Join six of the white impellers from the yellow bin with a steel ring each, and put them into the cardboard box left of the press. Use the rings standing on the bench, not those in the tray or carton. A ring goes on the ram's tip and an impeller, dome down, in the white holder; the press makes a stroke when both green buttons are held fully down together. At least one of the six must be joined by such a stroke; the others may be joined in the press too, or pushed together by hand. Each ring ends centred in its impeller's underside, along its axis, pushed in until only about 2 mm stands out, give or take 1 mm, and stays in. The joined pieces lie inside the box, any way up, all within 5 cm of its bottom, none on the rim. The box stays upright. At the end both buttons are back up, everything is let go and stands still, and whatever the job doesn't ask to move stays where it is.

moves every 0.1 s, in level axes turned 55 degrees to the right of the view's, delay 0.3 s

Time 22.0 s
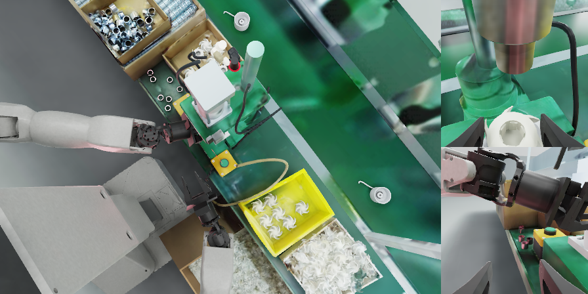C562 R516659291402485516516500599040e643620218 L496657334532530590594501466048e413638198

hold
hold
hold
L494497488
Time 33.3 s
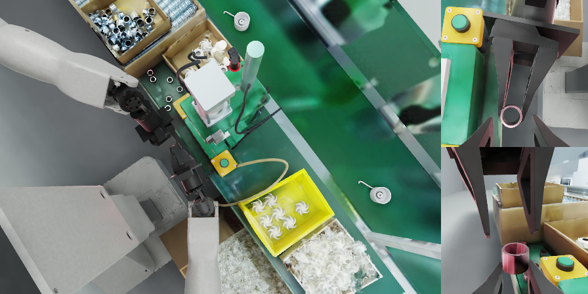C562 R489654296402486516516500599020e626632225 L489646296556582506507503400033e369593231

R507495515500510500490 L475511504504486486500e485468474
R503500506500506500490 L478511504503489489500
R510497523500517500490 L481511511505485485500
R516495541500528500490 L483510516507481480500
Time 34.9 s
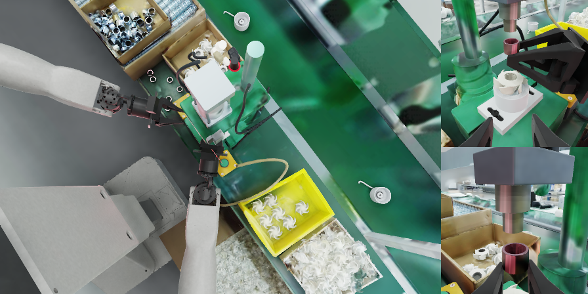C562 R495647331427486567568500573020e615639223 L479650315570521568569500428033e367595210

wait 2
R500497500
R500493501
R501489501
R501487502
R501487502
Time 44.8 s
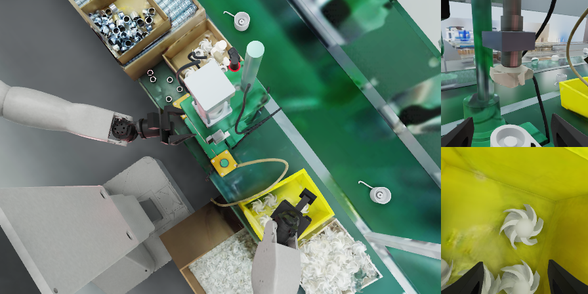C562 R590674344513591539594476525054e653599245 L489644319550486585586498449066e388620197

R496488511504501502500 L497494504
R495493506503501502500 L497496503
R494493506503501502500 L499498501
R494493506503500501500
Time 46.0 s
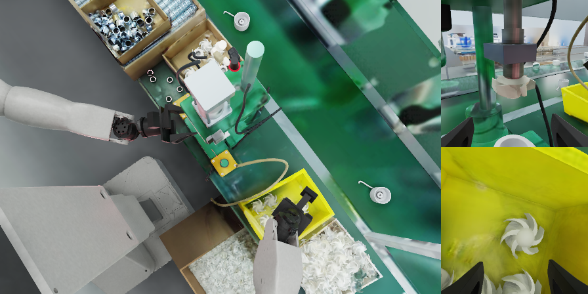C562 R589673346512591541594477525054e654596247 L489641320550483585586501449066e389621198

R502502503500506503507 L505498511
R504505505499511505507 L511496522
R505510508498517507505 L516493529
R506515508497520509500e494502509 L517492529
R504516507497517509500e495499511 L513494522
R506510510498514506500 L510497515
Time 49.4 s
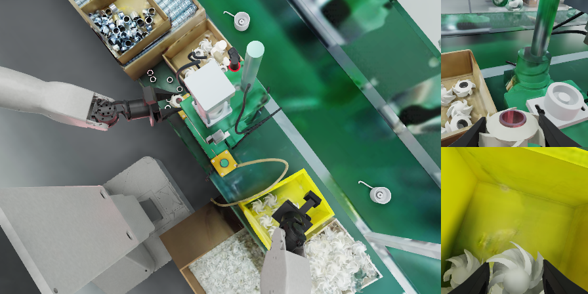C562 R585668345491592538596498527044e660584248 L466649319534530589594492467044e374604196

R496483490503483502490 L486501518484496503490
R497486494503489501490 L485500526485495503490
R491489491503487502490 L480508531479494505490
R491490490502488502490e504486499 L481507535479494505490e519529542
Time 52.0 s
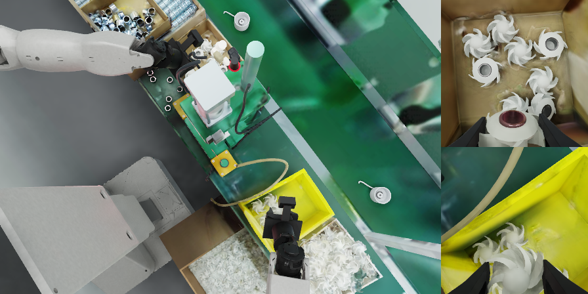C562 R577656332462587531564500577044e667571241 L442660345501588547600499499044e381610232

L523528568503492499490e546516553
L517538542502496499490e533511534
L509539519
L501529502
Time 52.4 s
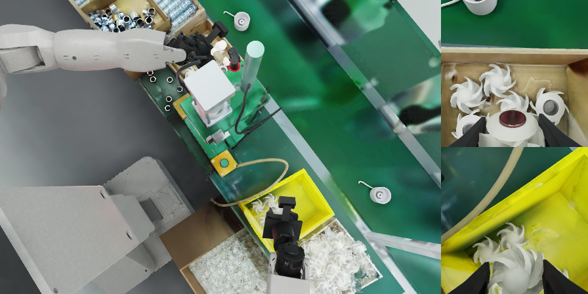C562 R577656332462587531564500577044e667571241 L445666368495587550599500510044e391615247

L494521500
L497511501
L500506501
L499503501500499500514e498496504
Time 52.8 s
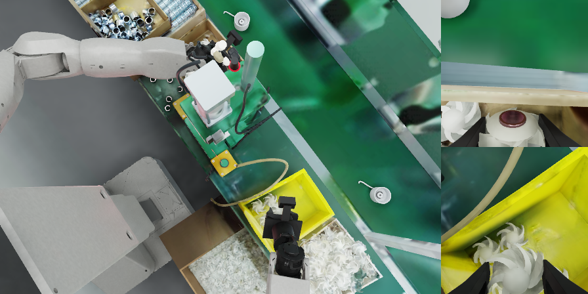C562 R577656332462587531564500577044e667571241 L450680375495586550599499511044e400619254

L499502501499499500511e498496504
L499500501499500500510
hold
hold
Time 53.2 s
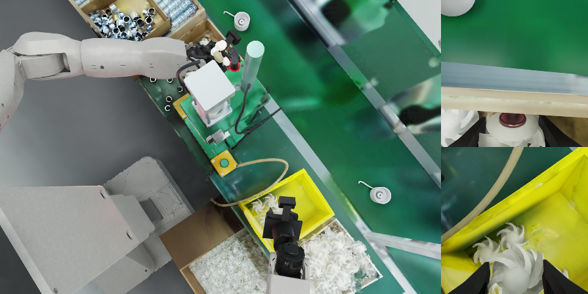C562 R577656332462587531564500577044e667571241 L449682375494586551599499513048e400619254

hold
hold
L498484499
L497467499
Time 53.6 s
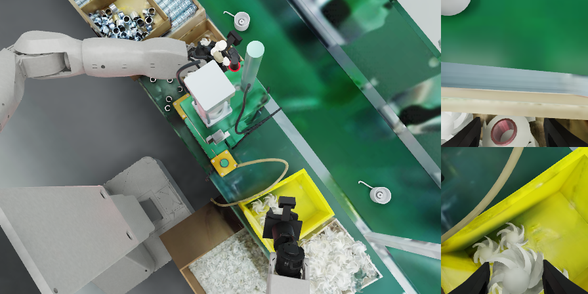C562 R577656332462587531564500577044e667571241 L449682376494586550599499512054e400618255

L496452495
L496445493
L494463472502502501500
L493483453502503501500e460477470
L486498434502504501500e452471456
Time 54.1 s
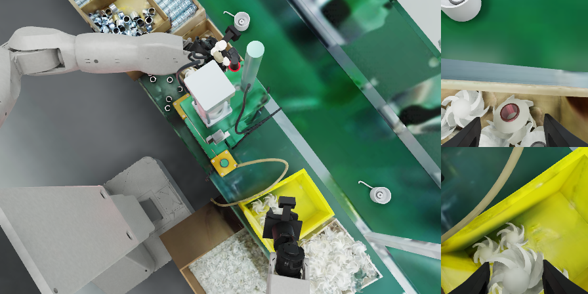C562 R577656332462587531564500577044e667571241 L449671373495587549599499513054e396616253

L483503423501505502500e451467448
L480498418502505502500e451461443
L483494414502505501500e451452443
L479497413498503499500e454445447
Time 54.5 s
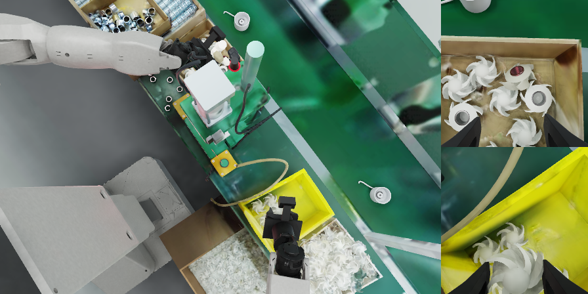C562 R577656332462587531564500577044e667571241 L447662358496585552600499509054e384608244

L475501410493500497500e457437451
L474510425491500497487e466444462
L474517440490500498487e475453472
L482523465496503502493e487476483
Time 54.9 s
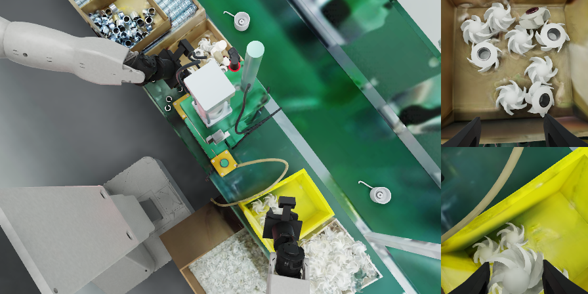C562 R577656332462587531564500577044e667571241 L442661335498585553600499505054e370596229

L492523491504506505500
L505519503505505502500
L508514502
L503509501
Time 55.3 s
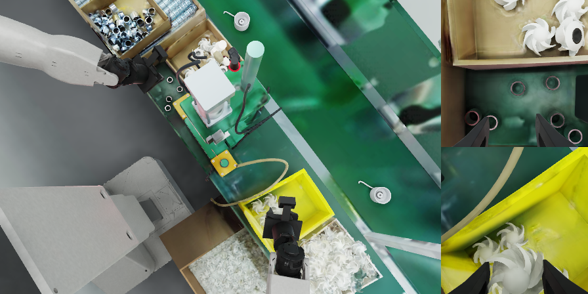C562 R577656332462587531564500577044e667571241 L433667318499588548600500503040e362582220

L501507502
L501504500
L501502500
L502500499
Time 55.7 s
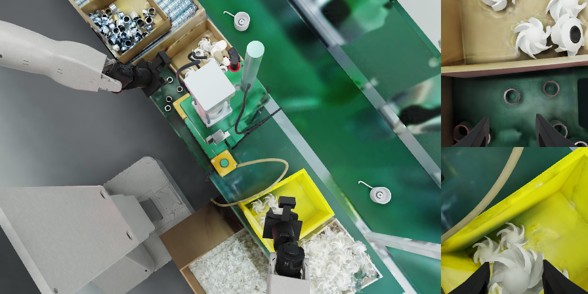C562 R577656332462587531564500577044e667571241 L435671319500586551600500499040e364586220

L502501499
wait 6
L500509506
L500519513
L500526514
L502525513
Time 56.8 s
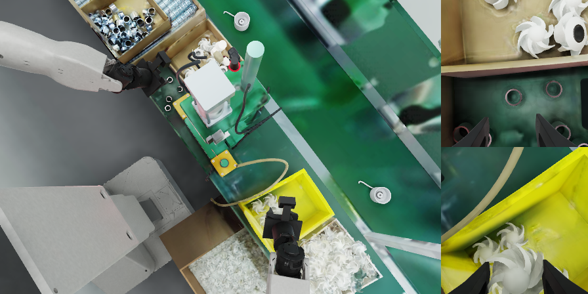C562 R577656332462587531564500577044e667571241 L435673320500586551600500499040e364587220

L501518509
L500514506
L500508503
L499505503
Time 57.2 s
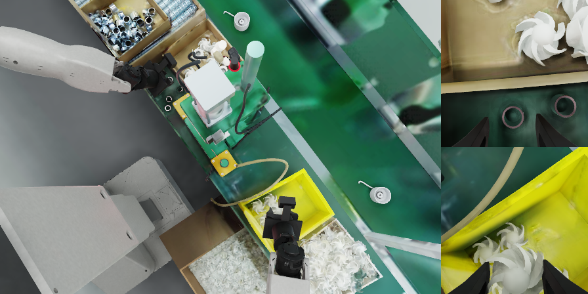C562 R577656332462587531564500577044e667571241 L435682323500586551600500500040e368594221

L499502503500500500461
L499501502500500500461
L500499501500500500475
L499499501500500500481
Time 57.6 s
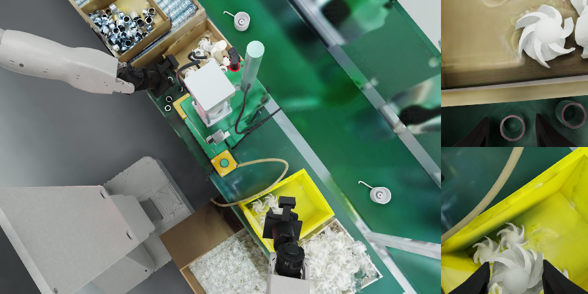C562 R577656332462587531564500577044e667571241 L435686324500586550600500500032e369597221

L499499501500500500481
L499499501500500500481
R489501491500498500490
R478503482500496501490
R461503469500492501490 L499494495
R452503461500490501490 L500489489
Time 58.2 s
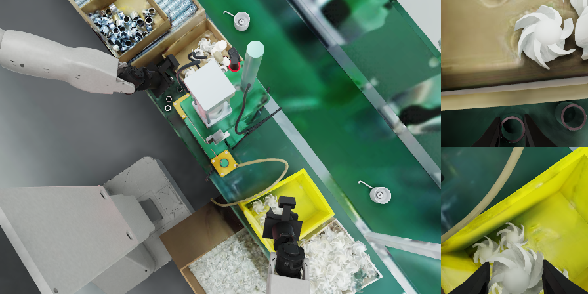C562 R577656332462587531564500577044e667571241 L435686324500586550600500500020e369597222

R443502454500488502490 L501495488
R442502454500488502490 L501505489
R443502455500489502490 L501509494
R441501455500489502490 L502508496
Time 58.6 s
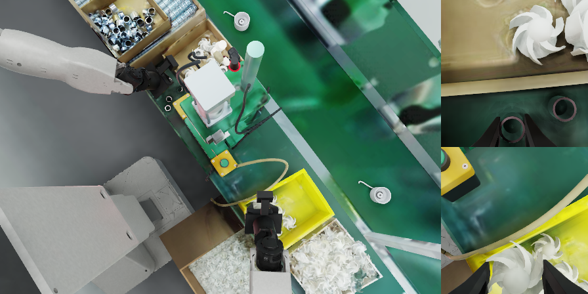C562 R563656321458586529556500583044e666573243 L436684323502586550600499499020e369595221

R437501463500492501490 L501505497
R432501471500494501490 L500502499
R426503481499497502490 L499501499500500500522
R424504487499500502490 L499501499500500500522
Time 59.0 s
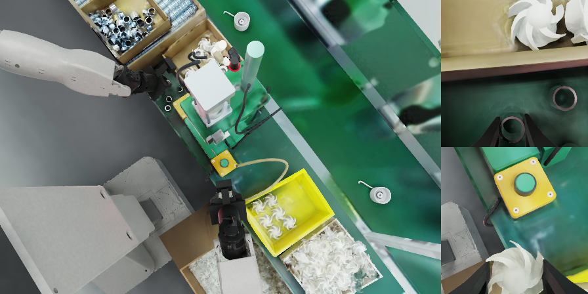C562 R541656305453585524544499590044e661581248 L437685321501586550600499499020e368595220

R420505490499502501490e440547543 L499501499500499501520e502503496
R414507489499503500490e430547545 Le502504496
R406506489499503500490e419548547 L500490493500500500500
R397506489500503500490e407548547 L498476490501501499500
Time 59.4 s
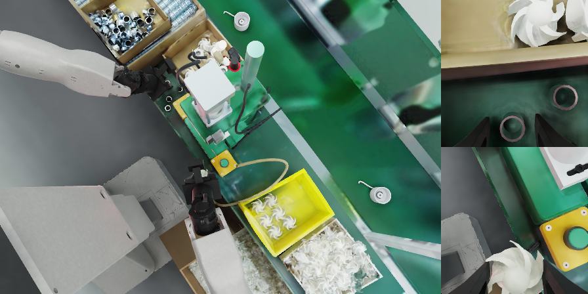C562 R519657299452585523542499591044e648594260 L436686321501586550600499499039e368595220

R390507495500505500490e396546547 L492473474505504500500
R383507501501507499490e385542547 L485480461509506501500
R378509513502509498490e374537547 L482486443510508501500
R373509523504511497490e365530546 L483490430508508500500
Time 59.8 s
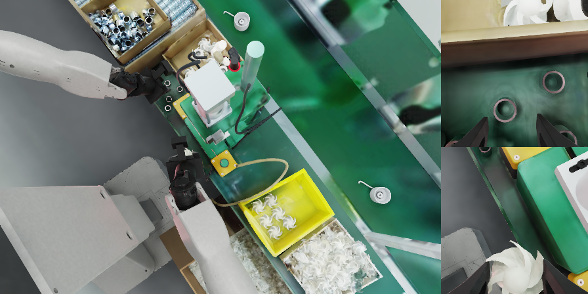C562 R499659299453584525546499589044e632605270 L437681317503586552600498498041e366591218

R376513529504512497490e366523542 L484487440509508500500e482436485
R379517532505512497490e368517537 L485486448508507500500e487442491
R392522530504510497490e381511531 L488491459505506500500e491457496
R404528527504509498490e395509524 L492493473503504501500
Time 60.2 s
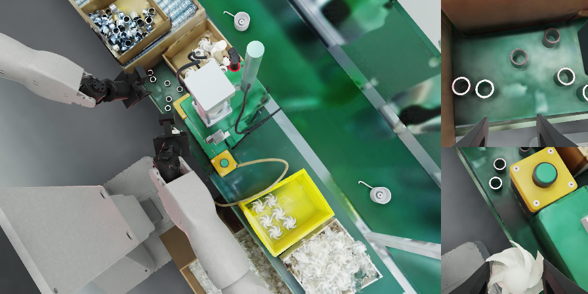C562 R481662301455585528550498586044e613612278 L433676301507578562600499490041e359573211

R421526522503507498490e413505518 L495493491503502501500
R438522517502505499490e431503512 L500495496
R454516513501503499490e450501508 L500497497
R471509511e468499505 L500498500
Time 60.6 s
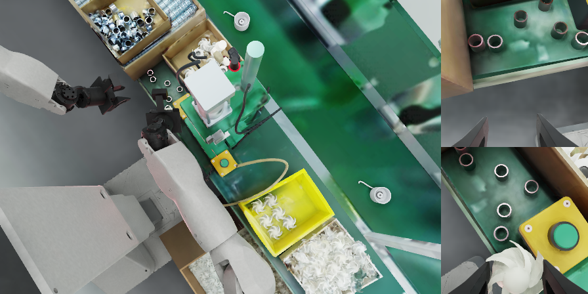C562 R462667308459585533556495583044e592615285 L428673286511574566599500483041e355557210

R485505509 L500499501
R495507509 L501499501
R496507507 L501499501
R495505504
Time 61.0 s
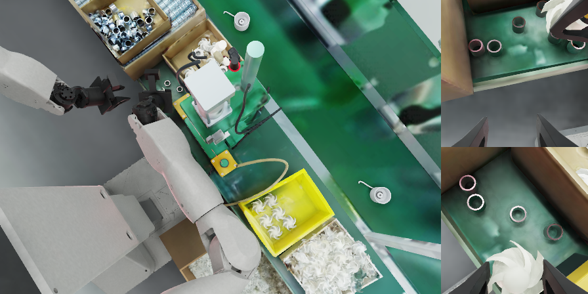C562 R446672311460585535558494581044e575616288 L428672286512573567599500483041e355556210

R495501501
R497499500
hold
hold
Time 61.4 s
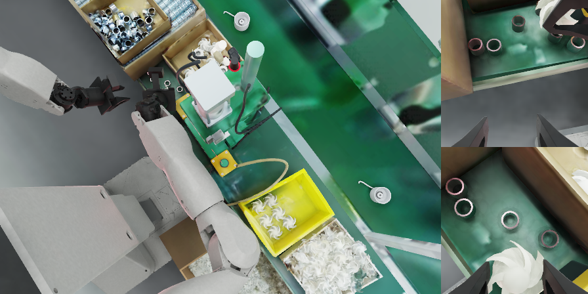C562 R446675314461585535559493580043e574616288 L428672286512573567598500483041e355556210

hold
R495504504
R491508507
R488509508
R486509506
R487508507
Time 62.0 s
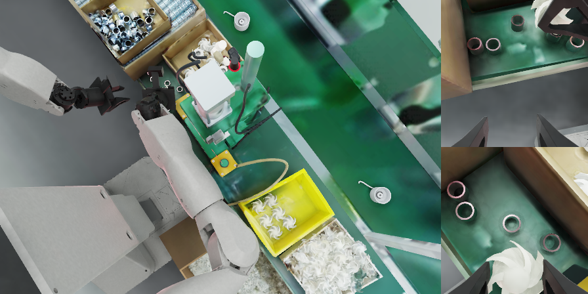C562 R444676315461585535559493580043e573616288 L429672286512573567598500483041e355556210

R488508507
R490507506e489505495
R491506505e491506494
R492506503
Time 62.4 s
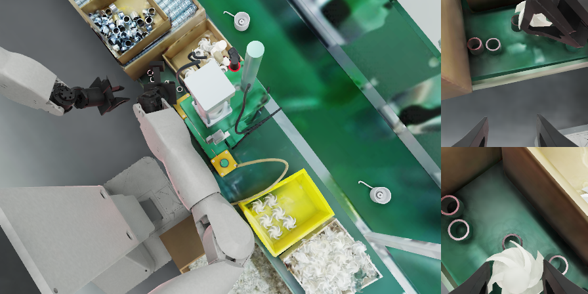C562 R440679318461585535559493580043e568616288 L429672286512573567598500483041e355556210

R493509500
R494508500497499496490
R496508500494500492490
R501509500491500487490
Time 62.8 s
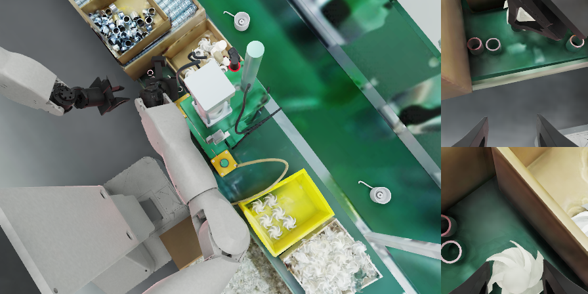C562 R437681322461584537559493580043e564616288 L429672286512573567598500483041e355556210

R504509499489500485490
R503507498493500490490
R503507498497500496490e495494504
R504507497e501496504
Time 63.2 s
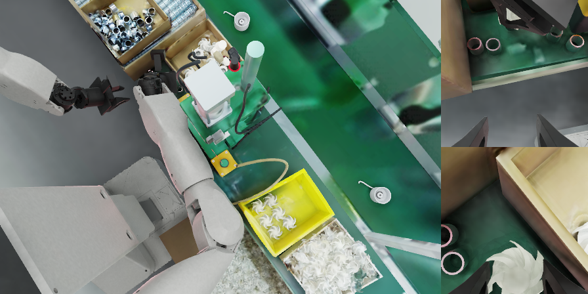C562 R434681322470591530558493581043e557615288 L429672286512573567598500483041e355556210

R505507498
R505507498
R505507498
R504506498
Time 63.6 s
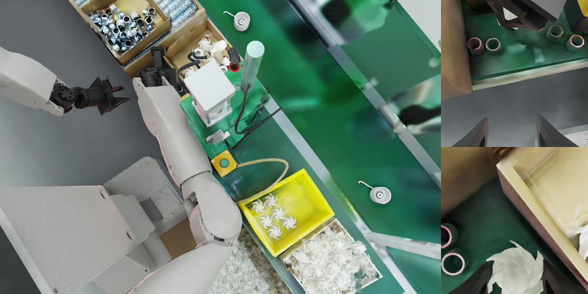C562 R434681322475593526558493581043e553613289 L429672286512573567598500483041e355556210

R504506498
R504506498
R504506498
R504506498
R504506498
R504506498
R504506498
R504506498
R504506498
R505500499503500504490
R505494499507500509490
R506489498511500513490
R503483498512500515490
R506477493508499512490
R512474489504499507490
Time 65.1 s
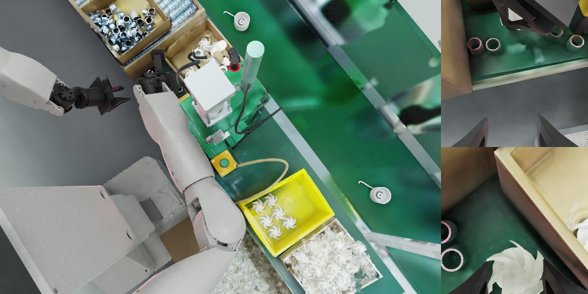C562 R436681322468589532558492581043e558614289 L429672286512573567598500483041e355556210

R523469482502499503490
R531465476e539506492
R530468476e537506491
R526476478
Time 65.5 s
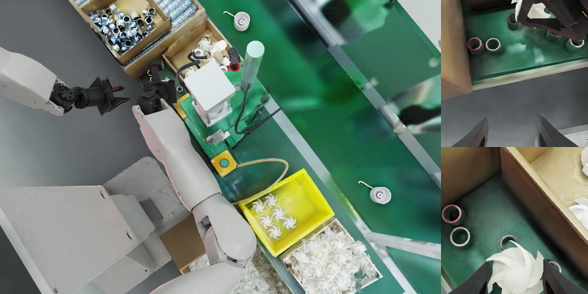C562 R441675318458582540558491581043e571615289 L429672286512573567598500483041e355556210

R511491486
R498499494
R487505502
R483509506
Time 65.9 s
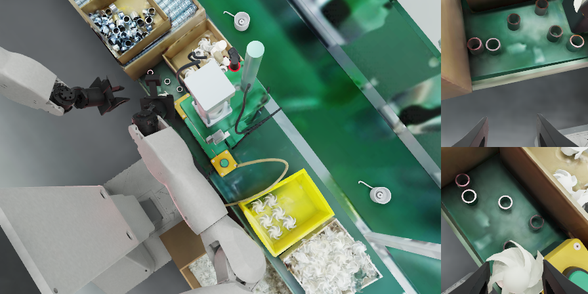C562 R453666310458582540559491580043e583617286 L429672286512573567598500483041e355556210

R484506508
R486501506
R487498505
R487498504
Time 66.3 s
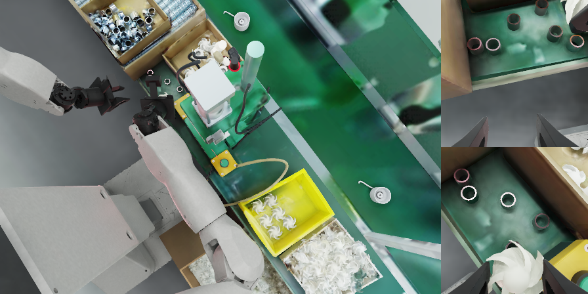C562 R451671311459582539558491581043e581617286 L429672286512573567598500483041e355556210

R488499505
R488499505e491504497
R489498505e492504497
R490497502
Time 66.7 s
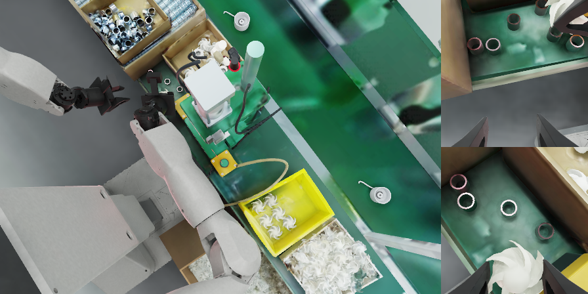C562 R448673313459582539559491581043e578618286 L429672286512573567598500483041e355556210

R491495501
R493493502
R494492501
R495493501
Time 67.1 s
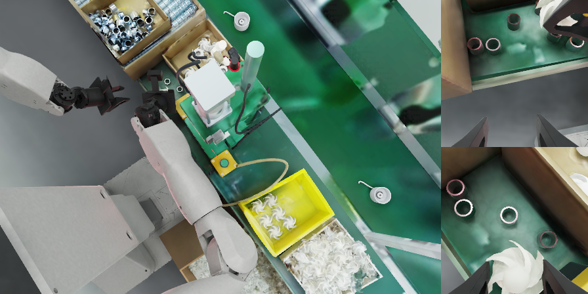C562 R446675314458582540559491580043e576619285 L429672286512573567598500483041e355556210

R495493501
R496494500
R497496500
R498497500
R499498500
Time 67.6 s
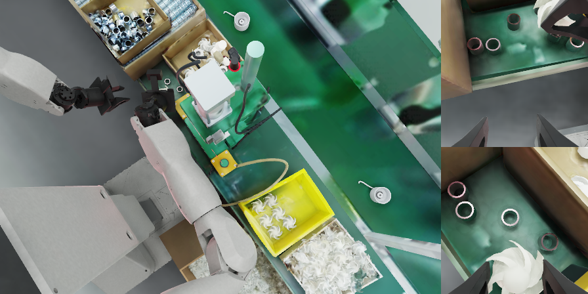C562 R446675314458582540559491581043e576619285 L429672286512573567598500483041e355556210

hold
hold
hold
hold
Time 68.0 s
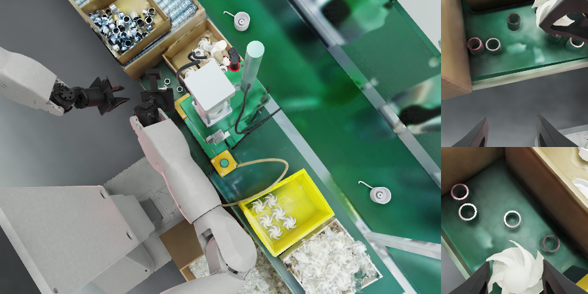C562 R445674314458581540558491581043e575619285 L429672286512573567598500483041e355556210

R495504504
R490508508
R486511510
R486511510
R486511510
R487510510e484504496
R490508509e487505495
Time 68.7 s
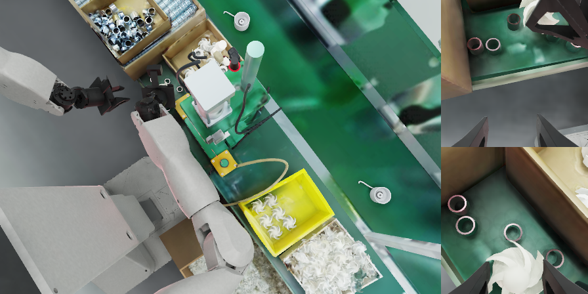C562 R441676317457581540559492581043e572619285 L429672286512573567598500483041e355556210

R492507505
R494511500
R494510502
R495508503497501496490
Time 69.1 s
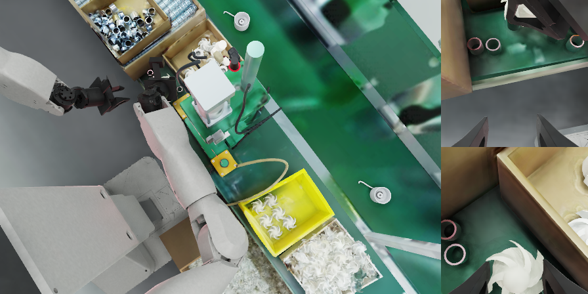C562 R436678322456580541559491580043e566619285 L429672286512573567598500483041e355556210

R496507502494501492490
R498505500491500488490
R499502501490500486490
R500502500494500491490
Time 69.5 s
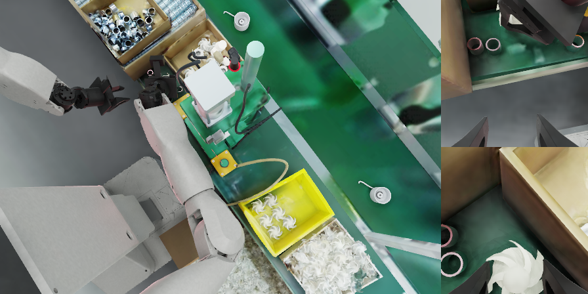C562 R435682322460583538559491581043e562619284 L429672286512573567598500483041e355556210

R500502501498500497490e494492507
R502503500e501493507
R504502502
R504501503
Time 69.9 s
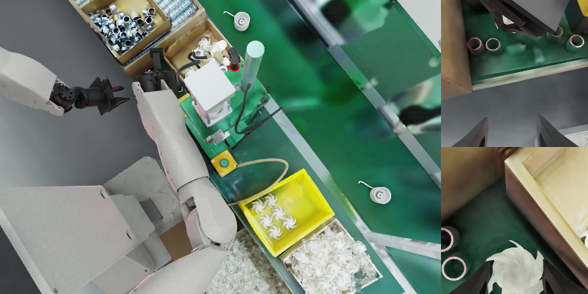C562 R433683322471591529558492581043e554618285 L429672286512573567598500483041e355556210

R503502501
R502501501
hold
hold
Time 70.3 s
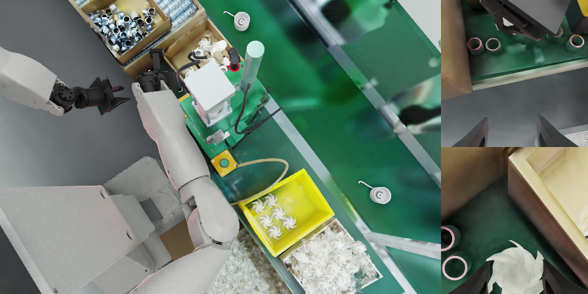C562 R433683322471591529557492581043e554616286 L429672286512573567598500483041e355556210

hold
R500500501
R500499502
R500499502500500500520
R500499501500500500520e500493506
R500499500500500500519e500494506
R500498503
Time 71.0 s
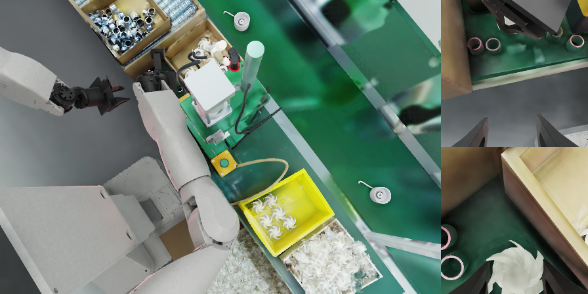C562 R434683322472591529558492581044e554616287 L429672286512573567598500483041e355556210

R499497503
R499498503
R499498502
R501487502505500506500
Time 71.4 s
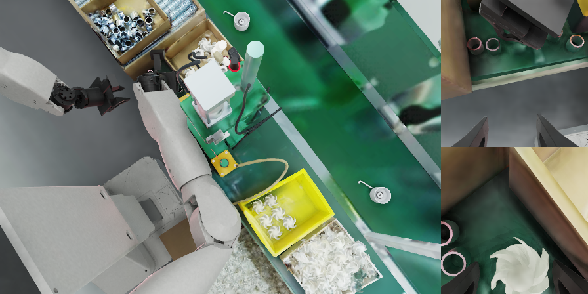C562 R434684321472592527557493582062e555615288 L429672286512573567598500483041e355556210

R504476502508500511500
R519473492506499510500
R531477485503498508500
R544482473500496505500
